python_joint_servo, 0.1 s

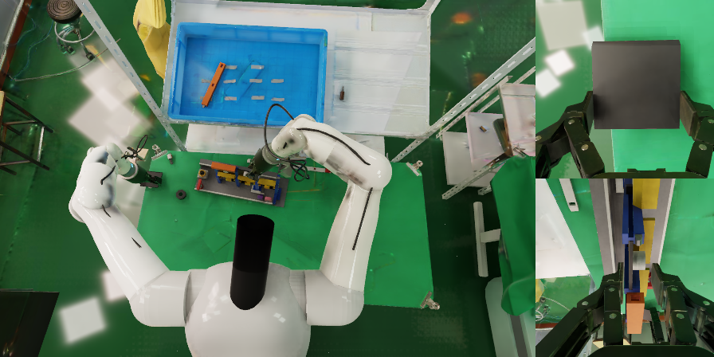R joints 131 -73 -93 72 -71 -72 -115, 427 14 211, 7 34 -94, -98 20 0, 27. L joints -120 50 140 -36 46 56 -68, 441 451 23, 10 0 -100, -11 -99 -1, 76. Camera 40 -42 1347, 30 -1 -95, -1 -100 1
right.servo_j([2.281, -1.279, -1.628, 1.255, -1.240, -1.262, -2.013])
right.gripper.move(0.027)
left.servo_j([-2.098, 0.865, 2.447, -0.624, 0.803, 0.977, -1.180])
left.gripper.move(0.076)

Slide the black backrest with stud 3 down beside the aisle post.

left.servo_j([-2.206, 0.845, 2.482, -0.696, 0.833, 1.013, -1.222])
left.gripper.move(0.036)
